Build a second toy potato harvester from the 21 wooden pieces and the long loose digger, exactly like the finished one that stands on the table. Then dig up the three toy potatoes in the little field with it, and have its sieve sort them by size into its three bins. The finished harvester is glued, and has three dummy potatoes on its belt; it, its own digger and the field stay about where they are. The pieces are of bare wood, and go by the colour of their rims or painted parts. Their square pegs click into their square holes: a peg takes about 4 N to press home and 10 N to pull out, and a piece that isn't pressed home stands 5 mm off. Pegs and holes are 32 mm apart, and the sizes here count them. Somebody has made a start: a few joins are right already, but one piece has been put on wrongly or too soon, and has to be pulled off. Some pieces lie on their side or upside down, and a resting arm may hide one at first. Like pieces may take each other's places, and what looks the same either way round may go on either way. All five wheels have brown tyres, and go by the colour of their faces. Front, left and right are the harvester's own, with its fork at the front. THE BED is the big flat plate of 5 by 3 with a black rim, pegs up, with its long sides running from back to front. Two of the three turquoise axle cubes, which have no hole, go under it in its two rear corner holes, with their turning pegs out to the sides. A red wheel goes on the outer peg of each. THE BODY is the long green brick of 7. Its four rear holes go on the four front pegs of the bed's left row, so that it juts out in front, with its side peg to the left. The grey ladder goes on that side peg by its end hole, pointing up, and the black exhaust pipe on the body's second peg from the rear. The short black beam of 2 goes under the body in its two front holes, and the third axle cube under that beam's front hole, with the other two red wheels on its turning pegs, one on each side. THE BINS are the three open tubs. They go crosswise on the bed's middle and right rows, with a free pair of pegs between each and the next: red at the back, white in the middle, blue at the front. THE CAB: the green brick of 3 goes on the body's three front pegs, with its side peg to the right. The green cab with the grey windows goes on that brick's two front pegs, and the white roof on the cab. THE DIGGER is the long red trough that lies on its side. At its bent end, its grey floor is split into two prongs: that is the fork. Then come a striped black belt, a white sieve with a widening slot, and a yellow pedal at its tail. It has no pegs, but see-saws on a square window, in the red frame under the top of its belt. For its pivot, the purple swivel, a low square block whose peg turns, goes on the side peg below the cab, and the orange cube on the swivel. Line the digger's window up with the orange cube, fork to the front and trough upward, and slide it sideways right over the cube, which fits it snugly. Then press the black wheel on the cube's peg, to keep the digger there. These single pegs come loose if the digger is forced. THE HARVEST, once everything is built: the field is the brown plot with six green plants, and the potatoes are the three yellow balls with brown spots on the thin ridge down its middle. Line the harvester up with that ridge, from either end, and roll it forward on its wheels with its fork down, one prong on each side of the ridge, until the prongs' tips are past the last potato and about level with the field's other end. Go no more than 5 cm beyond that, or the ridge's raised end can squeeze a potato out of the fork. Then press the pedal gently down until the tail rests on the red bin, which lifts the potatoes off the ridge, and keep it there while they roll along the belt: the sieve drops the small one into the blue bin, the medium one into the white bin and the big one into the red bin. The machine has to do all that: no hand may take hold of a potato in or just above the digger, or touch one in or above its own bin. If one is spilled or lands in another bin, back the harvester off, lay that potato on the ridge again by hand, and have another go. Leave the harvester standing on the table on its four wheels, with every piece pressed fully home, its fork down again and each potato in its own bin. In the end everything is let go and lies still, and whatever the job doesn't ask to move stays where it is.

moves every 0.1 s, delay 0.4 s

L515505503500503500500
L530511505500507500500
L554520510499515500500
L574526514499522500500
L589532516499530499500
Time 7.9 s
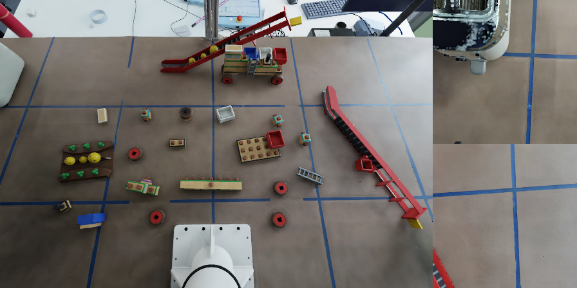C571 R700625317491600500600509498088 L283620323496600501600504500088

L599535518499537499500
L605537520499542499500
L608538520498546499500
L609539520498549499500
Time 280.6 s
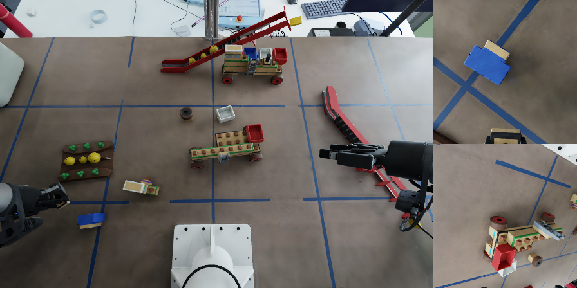C571 R570613284436569534423445467072 L382649256499600500418499442031

L549470514500557499490
L545475513500559499490
L542478512500560499490
L540481512500561500490
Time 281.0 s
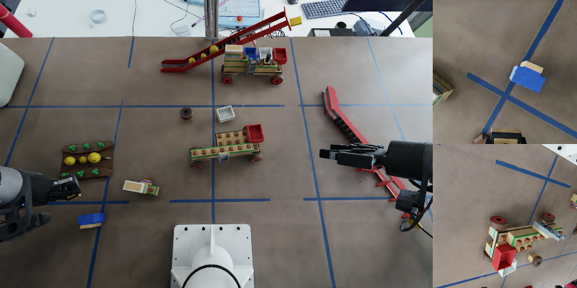C571 R570613284436569534423445467072 L399636261499600500407499465031

L538483511500561500490
L537484511500561500490
L535485511500561500490
L534486510500561499490
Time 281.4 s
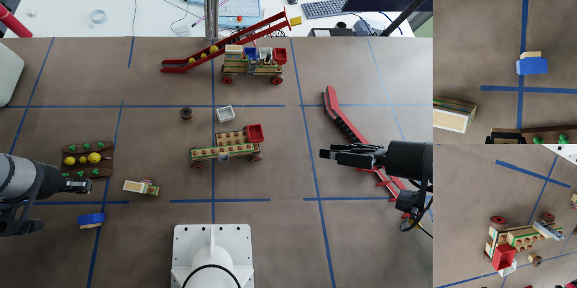C571 R570613284436569534423445467072 L410631265500600500401500513031

L534487510500561499490
L533489510500561500490
L532491510500561500490
L531492510500561500490
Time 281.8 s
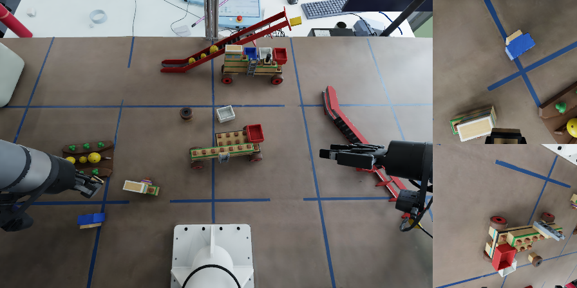C571 R570613284436569534423445467072 L419628267500600500420500560031

L531492510500560500490
L530493510500560500490
L530493510500560500490
L530494510500561500490
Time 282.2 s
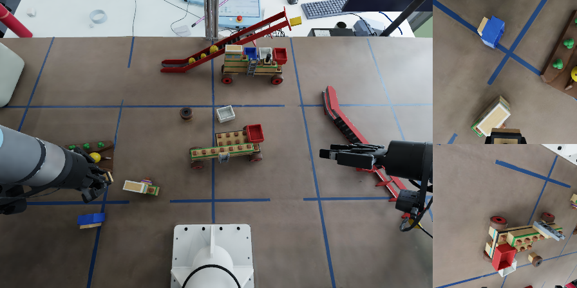C571 R570613284436569534423445467072 L427625269500600500460500592031

L530494510500561500490
L530494510500561500490
L530495510500561500490
L531495510500561500490
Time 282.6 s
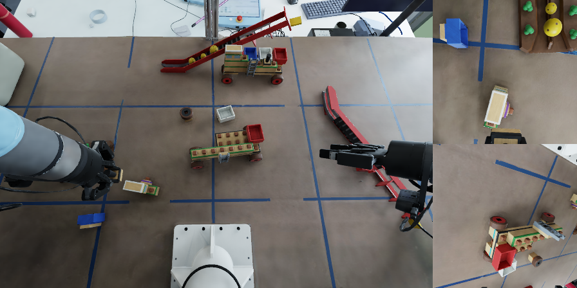C571 R570613284436569534423445467072 L434623272500600500509500600031

L531496510500561500490
L531496510500561500490
L531496510500561500490
L531496510500560500490
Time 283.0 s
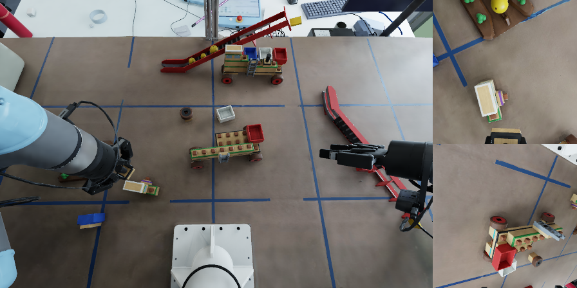C571 R570613284436569534423445467072 L442622274500600500557500582031

L532496510500560500490
L532497511500560500490
L533497511500561500490
L534498511500561500490
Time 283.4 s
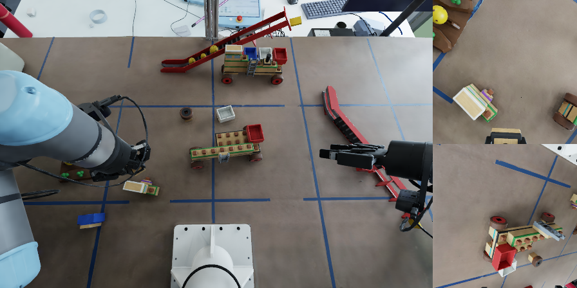C571 R570613284436569534423445467072 L449621276500600500590500544031

L535498511500561500490
L535498512500561500490
L537499512500561500490
L538499512501561500490
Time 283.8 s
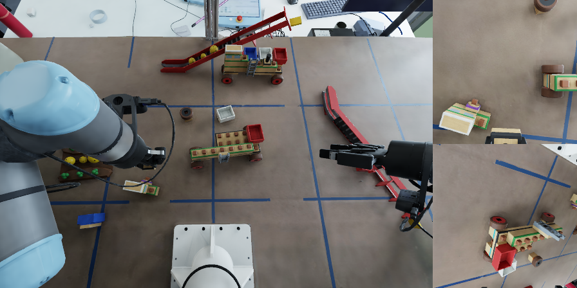C571 R570613284436569534423445467072 L457621279500600499600500495031

L540500513501561500490
L542500513501561500490
L547501514500561500490
L550502515500561500490
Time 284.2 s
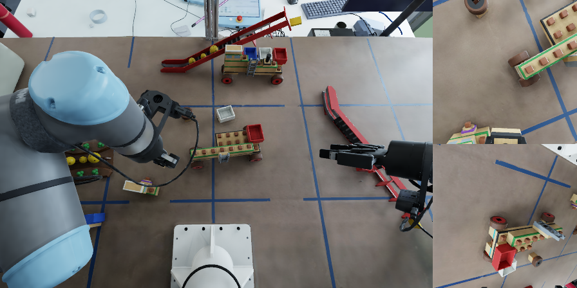C571 R570613284436569534423445467072 L466620281500600499584499446031

L562505519500552501490
L573508522500543500490
L585513526500529500490
L594518528500517500490
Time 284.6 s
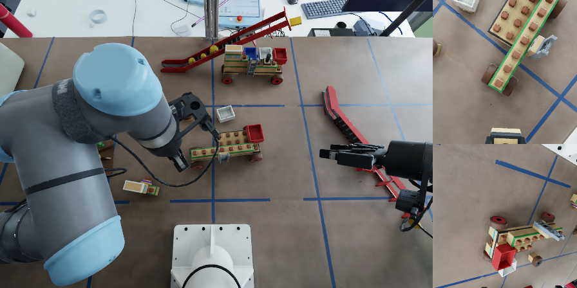C571 R570613284436569534423445467072 L477620285500600500547500412031

L595528529500509500490
L593537529500504500490
L577546524
L563552520
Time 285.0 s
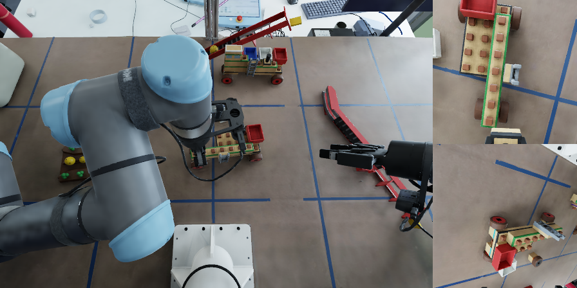C571 R570613284436569534423445467072 L494623290500600500516500401031

L543550514
L528546509
L516537505
L509529503
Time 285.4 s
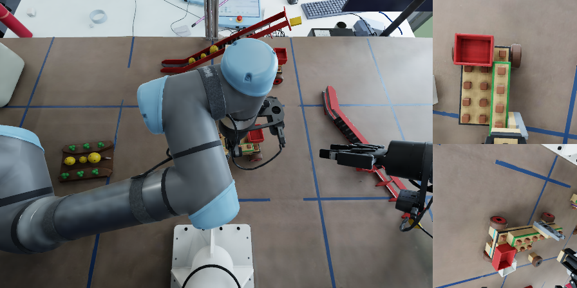C571 R570613284436569534423445467072 L515632297500600500512500401031

L504520501
L502512501
L501507500
L500503500
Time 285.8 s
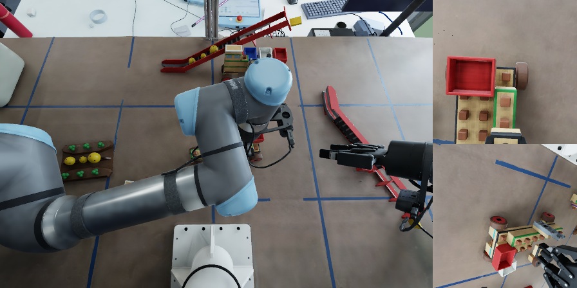C571 R570613284436569534423445467072 L521642299500600500512500401031

hold
hold
hold
hold
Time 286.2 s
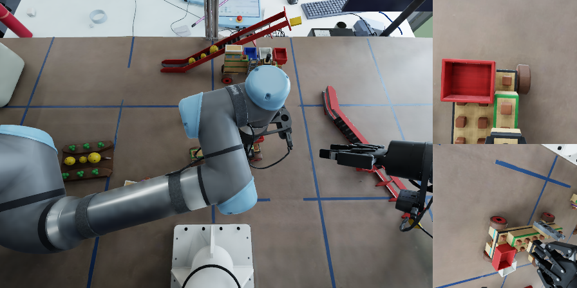C571 R570613284436569534423445467072 L522645300500600500512500401031

L499505500
L499509501
L499509501
L499507501
L500504500
L500502500
hold
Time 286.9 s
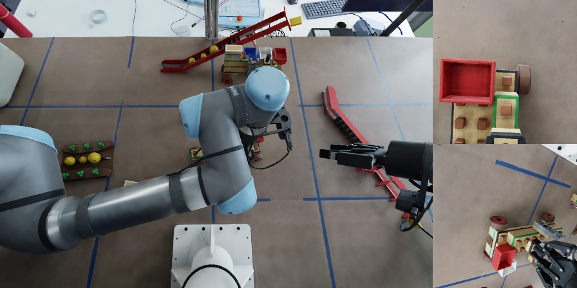C571 R570613284436569534423445467072 L522647300500600500512500401031

hold
hold
hold
hold
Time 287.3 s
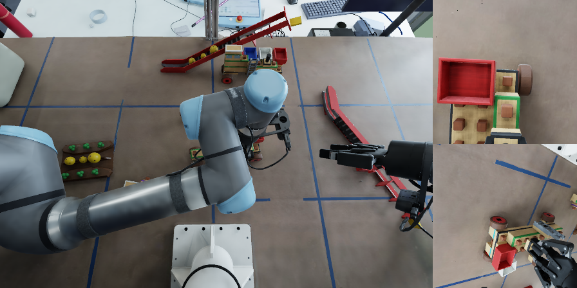C571 R570613284436569534423445467072 L522648300500600500512500401031

hold
L500500500
hold
L500501500
hold
L500502500
L500503500
L500503500
L500504500
L500504500
L500504500
L500503500
L500502500
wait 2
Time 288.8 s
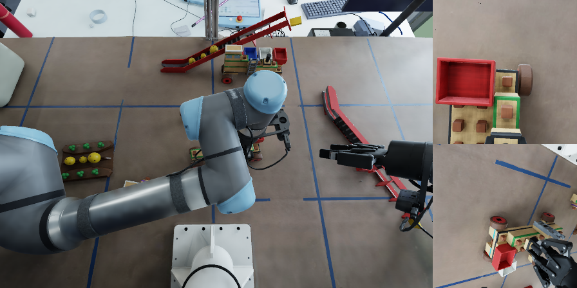C571 R570613284436569534423445467072 L522649300500600500512500401031

hold
L500502500
L500503500
L500503500
L500503500
L500503500
L500503500
L500503500
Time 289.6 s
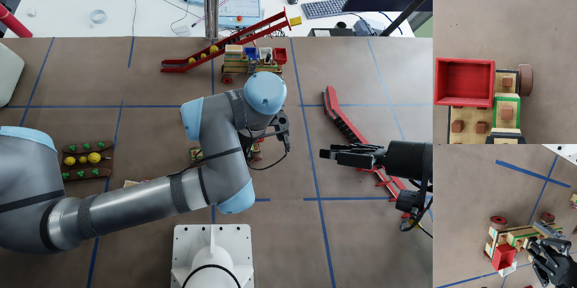C571 R570613284436569534423445467072 L522649300500600500512500401031

L499503500
L499503500
L499503500
L499503500
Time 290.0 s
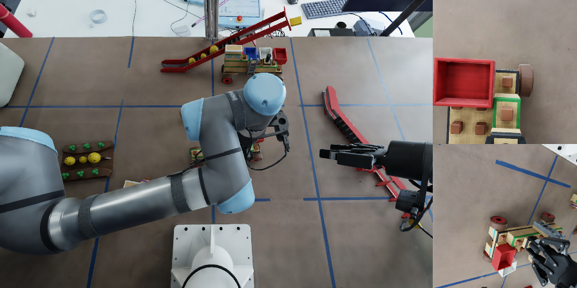C571 R570613284436569534423445467072 L522650300500600500512500401031

L500502500
hold
hold
hold
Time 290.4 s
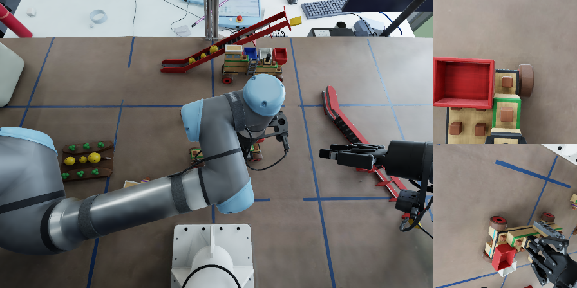C571 R570613284436569534423445467072 L522651300500600500512500401031

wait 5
L500500500500500501521
L500500500500500501521
L500500500500500501521
L499500500500500501521
